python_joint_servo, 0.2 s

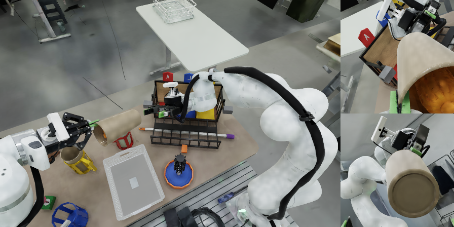R joints -18 14 26 -125 98 73 -101, 463 -86 326, -21 89 41, 77 41 -49, 83. L joints -42 -33 19 -135 -62 137 116, 450 115 411, 27 -89 -37, -90 -10 -43, 4. Camera 21 49 943, 53 -27 -80, -45 -89 0
right.servo_j([-0.320, 0.241, 0.447, -2.187, 1.702, 1.268, -1.770])
right.gripper.move(0.083)
left.servo_j([-0.728, -0.577, 0.334, -2.360, -1.090, 2.383, 2.016])
left.gripper.move(0.004)

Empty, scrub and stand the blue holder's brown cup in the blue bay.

left.servo_j([-0.761, -0.580, 0.350, -2.380, -1.165, 2.407, 2.092])
left.gripper.move(0.000)
